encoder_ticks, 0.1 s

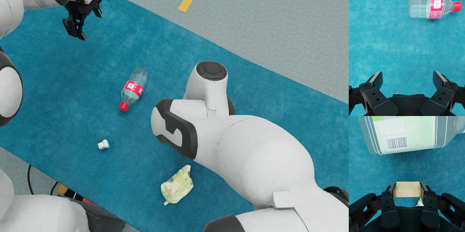R joints 13 18 19 -133 5 139 -9, 384 29 66, -24 3 -97, -14 -99 0, 40. L joints 27 17 -6 -115 -8 128 72, 554 434 173, 0 -15 -99, -100 2 0, 85. Camera 127 -49 1023, 30 14 -94, 43 -91 0
2196,2252,2267,532,2104,3632,1946,40,2355,2237,1977,738,1962,3505,2864,85

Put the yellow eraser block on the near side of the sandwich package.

2173,2188,2269,485,2134,3617,1925,26,2355,2237,1977,738,1962,3505,2864,85
